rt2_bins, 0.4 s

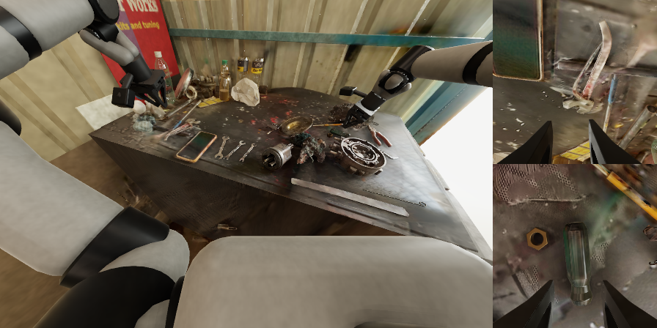R 599 -354 61, 23 22 -95, 68 -74 0, 34. L 538 334 170, 29 -6 -95, 19 98 0, 25. Base. Camera 64 59 373, 70 0 -71, 0 -100 0

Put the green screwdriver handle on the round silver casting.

0 132 132 118 128 128 128 156 128 128 128 128 128 128 182 128 128 128
